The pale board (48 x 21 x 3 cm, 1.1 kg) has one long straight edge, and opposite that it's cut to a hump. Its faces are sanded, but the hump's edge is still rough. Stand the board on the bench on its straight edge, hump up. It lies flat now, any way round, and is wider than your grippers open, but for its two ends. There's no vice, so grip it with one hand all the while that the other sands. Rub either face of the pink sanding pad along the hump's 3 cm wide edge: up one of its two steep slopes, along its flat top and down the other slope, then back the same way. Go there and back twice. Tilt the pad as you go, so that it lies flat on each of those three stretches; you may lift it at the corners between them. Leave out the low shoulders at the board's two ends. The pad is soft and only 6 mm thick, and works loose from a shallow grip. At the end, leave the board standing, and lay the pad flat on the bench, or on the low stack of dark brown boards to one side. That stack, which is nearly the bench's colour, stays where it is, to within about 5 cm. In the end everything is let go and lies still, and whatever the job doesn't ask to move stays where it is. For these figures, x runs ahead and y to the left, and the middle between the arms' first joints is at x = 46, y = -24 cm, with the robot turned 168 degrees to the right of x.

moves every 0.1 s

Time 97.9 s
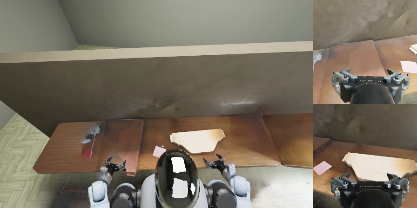C552 R590783344473557577595504531104e587740200 L425781342515558580598503479104e444743196

R487504503500498500500
R474508506501496501500
R465510508502494502500e519495504
R464511508502494501500e525494506
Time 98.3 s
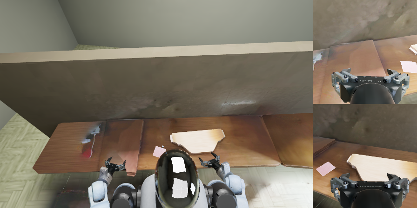C552 R581786348468556577593504536104e590740201 L425781342515558580598503479104e444743196

R463514505500493501500
R476508504500495502500
R478507506501495501500
R472511507502493501500e518504513
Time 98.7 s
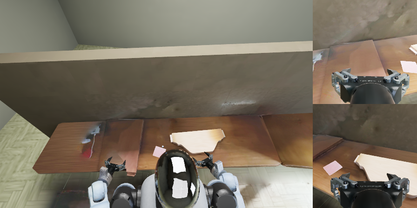C552 R570790350461554575590505543104e596741204 L425781342515558580598503479104e444743196

R465513508502492502500e521507517
R478510504500495501500
R478509504501494502500
R472512507502491502500
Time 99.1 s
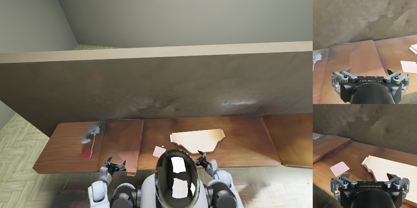C552 R559794353453552571585505552104e602744209 L425781342515558580598503479104e444743196

R466516507502490502500
R479510505501494501500
R479510504501493501500
R472513506502489501500
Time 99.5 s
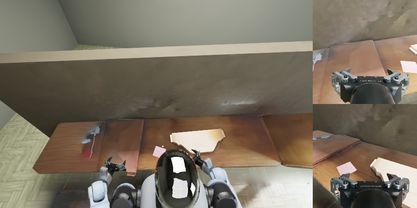C552 R549798355444549567578505562104e605749217 L425781342515558580598503479104e444743196

R467517507502488502500
R481511505501493501500
R481512505501492501500
R473515506503489502500
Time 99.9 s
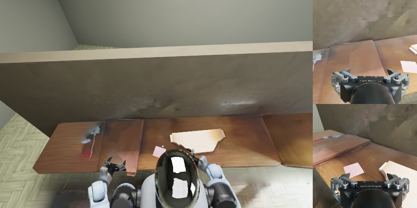C552 R538803358434546560569505572104e608754226 L425781342515558580598503479104e444743196

R472517507503488502500
R473520506502488502500
R472521508502487502500
R476520506502489502500
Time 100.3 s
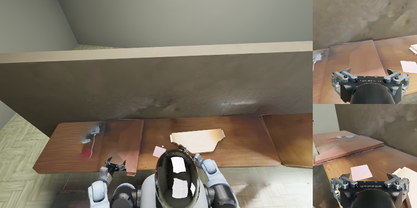C552 R527810361423541549555503584104e609761239 L425781342515558580598503479104e444743196

R478520507502488501500
R476523506502487501500
R478521508502489502500
R482521505501493501500
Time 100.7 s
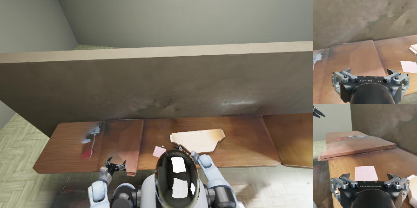C552 R518818364415538537540501592104e607766252 L425781342515558580598503479104e444743196

R487519504501495500500
R489515502500496501500
R492512503
R493510502500498500500
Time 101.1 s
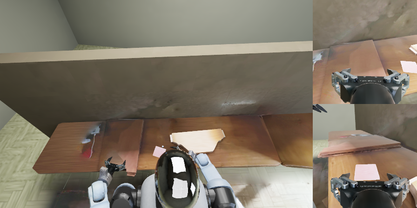C552 R514823365413537533536501593104e605768257 L425781342515558580598503479104e444743196

R494507501
R495505501501498500500
R495505500
R495505501
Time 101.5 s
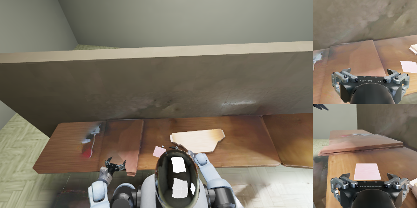C552 R512826366413537532534500594104e603769259 L425781342515558580598503479104e444743196

R495505501500499501500
R495505501
R498504500
hold
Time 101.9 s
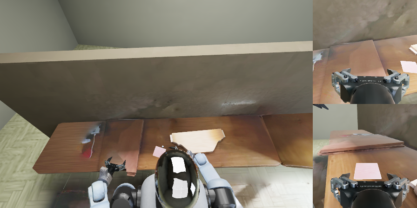C552 R511827366412536531534500594104e602770261 L425781342515558580598503479104e444743196

hold
hold
R485503505500499500500
R471506510
R476504508
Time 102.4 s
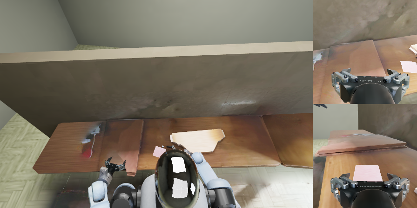C552 R504828368412536530533500595104e598772264 L425781342515558580598503479104e444743196

R481506506
R482509507
R478507505
R490505503
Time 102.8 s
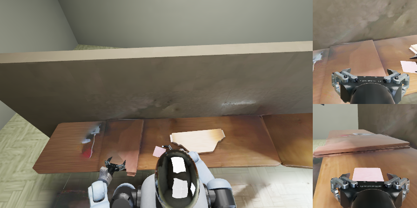C552 R497831371412536530533500595104e593774267 L425781342515558580598503479104e444743196

R493505503
R491506504
R489505503
R493504502e502499508
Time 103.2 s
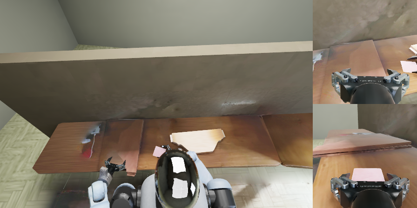C552 R494833372412536530533500594104e591775269 L425781342515558580598503479104e444743196

R496504502e505498508
R498506501
R497506500
R498504500
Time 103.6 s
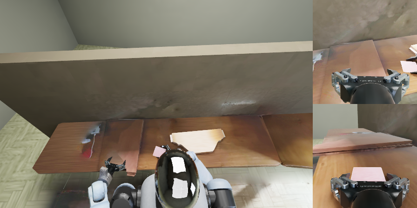C552 R493835372412536530533500594104e592774271 L425781342515558580598503479104e444743196

R498503500
R500505501
R499504501e504498506
R500502500500500500460e505498505
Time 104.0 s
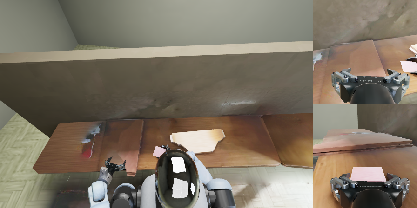C552 R493836373412536531533500594104e592774272 L425781342515558580598503479104e444743196

R501502499500499499460
R501503499499500499460
R501503499499500499460
R502503499500500499460
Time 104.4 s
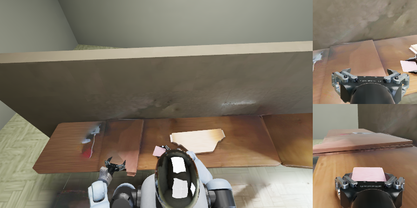C552 R492835373412536530532500595091e593774273 L425781342515558580598503479104e444743196

R502503499500500499460
R501503499
R501503499
R501503499
R501503499
R501503499
R501503499
R501503499
R501503499
R502492500 L511503509500502500500
R503482500 L522506517500504499500
R503473502497500502490 L530506523501505499500e474503510
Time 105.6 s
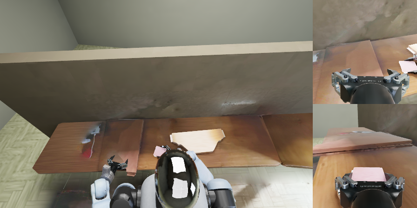C552 R494833372412538530533502595091e595774272 L430782346517558579597503477104e441745199

R501467504494500504490 L530507523501505499500e470502510
R503468506494500503490 L533509521501507498500
R502476506497500502490 L521506515501504498500
R503477507496501503490 L519506515501504499500
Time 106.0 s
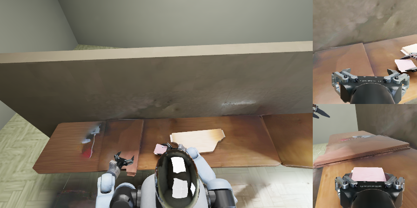C552 R495823373411537527533511594091e597773273 L440785353524557579595502470104e433747204

R505475506493501504490 L525508519500506500500e475507518
R507471509493501504490 L530509523500507499500e471509523
R504479507497500503490 L521506514500505499500
R504480507496500503490 L520506514501505498500
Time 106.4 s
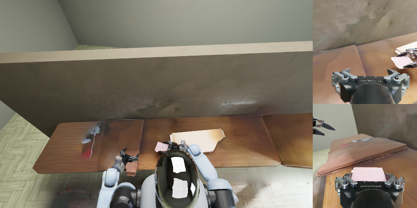C552 R498816375410536525533519592091e598772274 L449788359529556577593501463104e426750210

R506478507493500503490 L525508519501507499500
R509474511493501503490 L529510523501509499500e477511530
R505481508496501503490 L520506515501506499500e479504521
R506482507496500503490 L519507515501506499500
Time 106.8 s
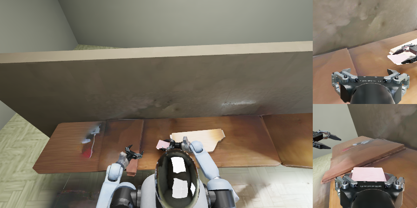C552 R501810377409535521533531589091e600771277 L459791366538555574589500454104e418754221

R508479507493500503490 L526509518501508498500
R512475513493501503490 L529510522501510498500
R506482508496500503490 L519507515501506499500e484504524
R507482509496500503490 L518507515501507499500e484503526
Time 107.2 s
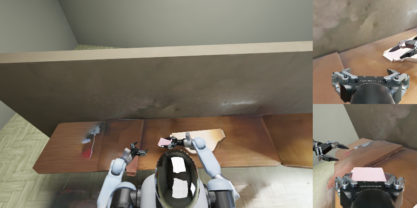C552 R504803380408533518532540586091e601770281 L469794373547553571583499445104e414757231

R510480509493501503490 L526510517501510499500
R514476514493501503490 L528511522501511499500
R509483509496500503490e511492512 L519508515501507499500
R510483510495500503490e513490513 L518508515501508499500
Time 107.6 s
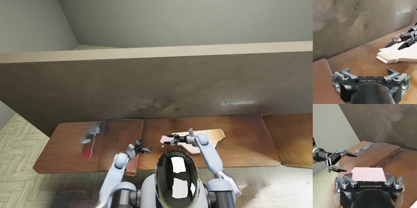C552 R509796383406531516531550581091e604768285 L479798379557551564575498434104e411760243

R512482510493500503490 L525511517501511498500e491504536
R514477514493501503490 L526512522502512498500e492505543
R509484510496501502490 L516509514501507499500
R511484510496500502490e515487513 L516510514501508499500
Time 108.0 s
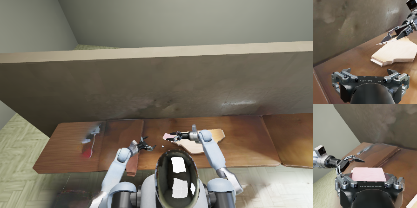C552 R514790387406530514529558576091e608764290 L488801385567548557565498424104e410762256

R514480512494500503490e522480518 L525512516501512498500
R518480516494501502490 L524513519501512499500
R516480514494500503490 L524514519502512499500
R518480515493500502490 L526515520502514498500
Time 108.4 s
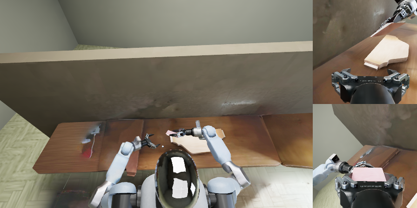C552 R521782392404526512527567569091e617755297 L499806391578545544550498413104e413764271

R517482515495501501490e526467521 L521514517501511498500
R518483515496500501490 L520515518501511499500
R519481515494499502490 L524518516501515498500
R517483515495500502490e514471518 L519514515501512498500
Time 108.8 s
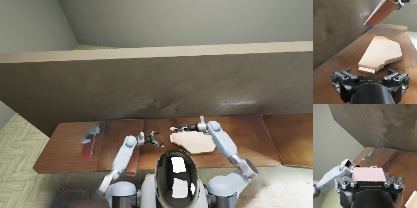C552 R529775397404525510526573564091e626743305 L509811396587541529533498405104e419765288

R519484516497501501490 L516517515501511499500
R517483514496500501490 L520520513501513499500
R517482515497500501490e509473516 L519517513501511499500
R509490508 L512516510500506500500
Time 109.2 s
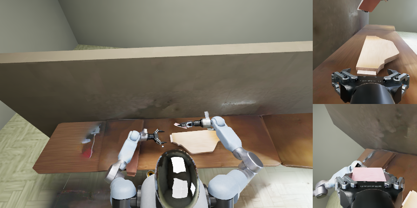C552 R536770403404524510525576560091e630733310 L516817400591538516517500401104e428764303

R501497502 L508517506500504500500
R498497499 L509515504500504500500
R498496500e505485505 L507512504
R497496500e506482507 L505508503500502500500
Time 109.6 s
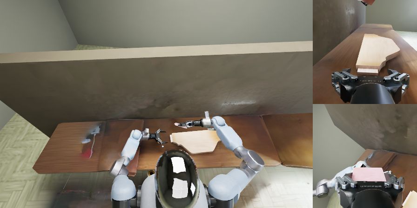C552 R536770403403524509525576560091e631730311 L520822401592538512513500401104e434762310

L504507501
R499498500 L504506502500502500500
L504505502
Re505483506 L503505502
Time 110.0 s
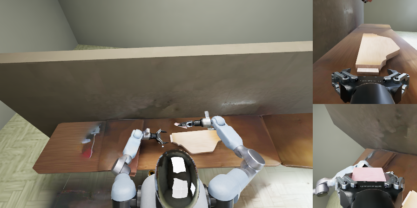C552 R536769403403524509524576560091e631728312 L521825402592537510511500401104e437761313

Re506481507 L503505501500502500500e502494510
R502501500 L503504501e501493511
R500500500 L501502502
hold
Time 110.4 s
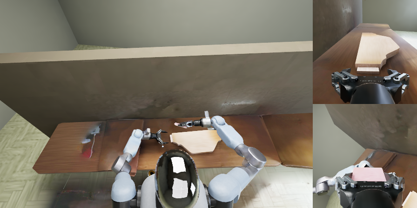C552 R536769403403524509525576560091e632725313 L522826402592538508509500400104e438760315

hold
hold
hold
hold
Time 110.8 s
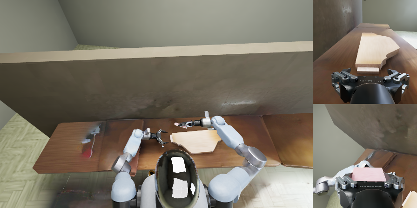C552 R536769403403524509525576560091e633724314 L522826402592538508509500400104e438759316

hold
hold
L507507501
L515514503
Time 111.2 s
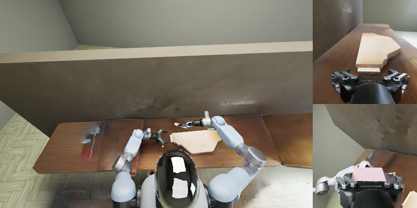C552 R536769403403524509525576560091e633724314 L524827403592537509509501400104e440759317

L521516502
L519514502
L512510501
L510507501
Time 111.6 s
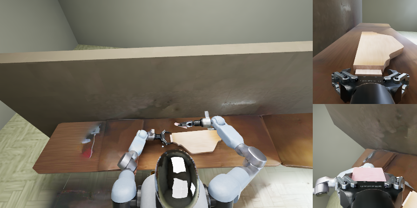C552 R536769403403524509525576560091e633724314 L532832403593537508509500400104e448758320

L509505502
L511503501
L508503501
L504503500
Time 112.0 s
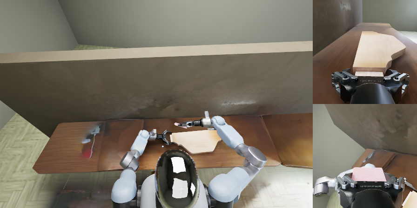C552 R536769403403524509525576560091e633724314 L535833404592537508509500400104e451757322

L503502500
L504501500e498497503
L506501500e499496504
L504503498
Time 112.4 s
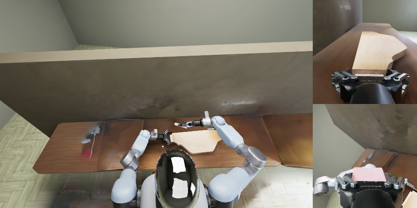C552 R536769403403524509525576560091e633724314 L537833404592537508509500400104e451757323

L503502500
L504500500
L502500500500500500460
L500501500500500500460
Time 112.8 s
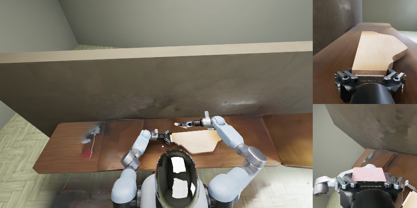C552 R536769403403524509525576560091e633724314 L538833404592537508509500400091e452756323

L500501499500500500460
L500501499500500500460
L500500499500500500460
L500500499500500500460
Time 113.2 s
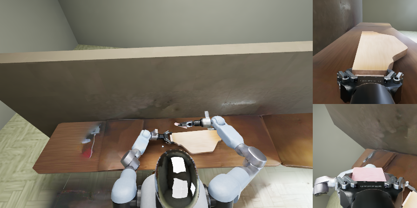C552 R536769403403524509525576560091e633724314 L539833404592537509509500400087e452756323

hold
hold
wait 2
L494499490500496500490
L489498480500492501490
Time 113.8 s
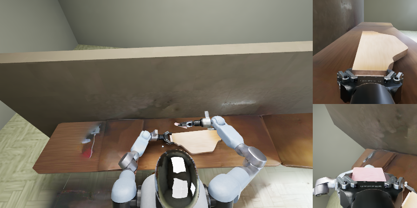C552 R536769403403524509525576560091e633724314 L537833402592538512513500401087e446760318

L484498470500490500490
Re502490504 L485497465500489500490
Re502487505 L487498469500491499490
L487498470500491499490
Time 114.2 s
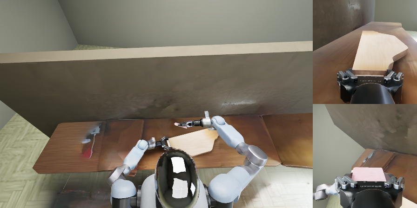C552 R536769403403524509525576560091e633721315 L530832391589538526528500404087e429767296

L484499469500489500490
L485499472500490500490
L485498472500490500490
Re502487505 L482499470500488500490
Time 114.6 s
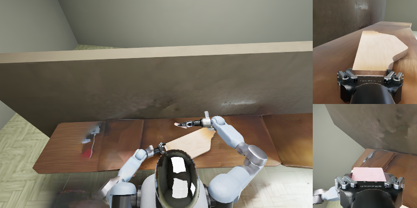C552 R536769402403524509525576560091e633721315 L525832382584538537540501409086e421768280

Re502485506 L483499473500489499490
L483500473500489500490
L481500471500488500490
L482500474499490500490
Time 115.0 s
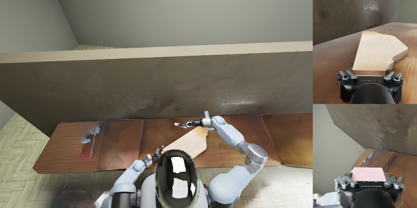C552 R536769403403524509524576560091e634718316 L517832369576538552556500417087e415766260

L481500474499490500490
Re501488505 L479501472500488500490e498490455
Re501488505 L481501474500489500490e501491458
L481501474499489500490
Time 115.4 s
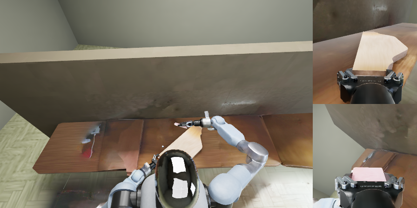C552 R536769403403524509525576560091e634715317 L510832359568537563568500427087e413762245

L478501472499487500490
L480502475500488500490
L481501474500489500490
Re500490504 L478501472500488501490
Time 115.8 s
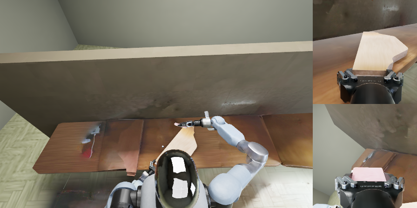C552 R536769403403524509524576560091e634715317 L502832349557537573579500439087e413757231

Re500489505 L479501474499489501490
L480501475499489500490
L477501473500487500490e511484467
L479501476500488500490e512486470
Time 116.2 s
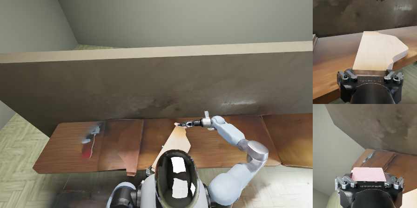C552 R536769403403524509525576560091e634713318 L495832340546538581587500451087e415751221

L478501475499488499490
L476500473499488499490
Re500491504 L478501476499489499490
Re499491504 L482499480497491493490
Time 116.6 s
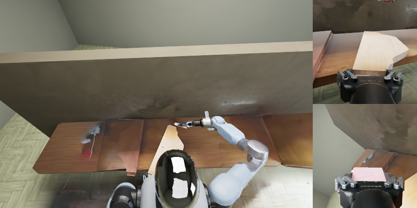C552 R536769403403524509525576560091e634711319 L487832329533538587594496466087e417744211

L482496482496491487490
L484495488495493484490e494485492
L490494494495497484490e491489498
L492495499495500484490
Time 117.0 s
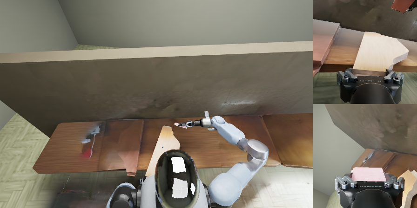C552 R536769403403524509525576560091e634711319 L482829325536536586592472473088e414739209

L492495500495501483490
L493495501495502483490
Re499492504 L494496501496504484490
Re499491504 L494496501496505484490e488496508
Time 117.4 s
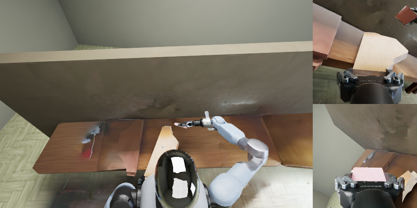C552 R536769403403524509525576560091e634709320 L480827325548532582581447474088e406737213

L494496501495505484490e491498507
L494497501495504484490
L494497501495504485490
L494498502494503484490
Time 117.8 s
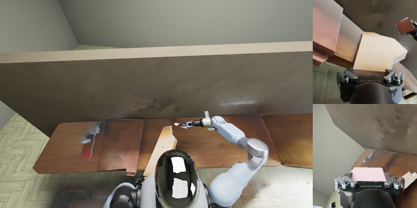C552 R536769403403524509525576560091e634709320 L478825325558527577566430475088e403736216

L494498502494502484490
R498503502 L494498502494501484490
R496508502 L494499503494501483490
R492517503 L494500503494501483490
